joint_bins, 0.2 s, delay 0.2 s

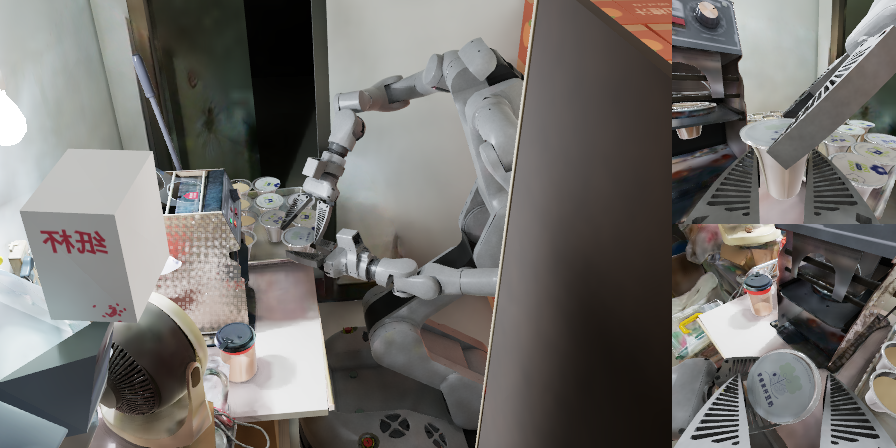R joints -50 -57 -31 -140 83 -63 -25, 451 -18 182, 47 51 -72, 74 -67 0, 106. L joints 97 26 21 -110 -11 -10 -9, 458 -14 138, 78 -61 -11, -61 -79 0, 65. Camera 521 1568 1298, -9 -82 -56, -99 11 0

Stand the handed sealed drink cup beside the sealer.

116 101 150 114 148 138 132 228 131 129 124 129 127 124 128 128
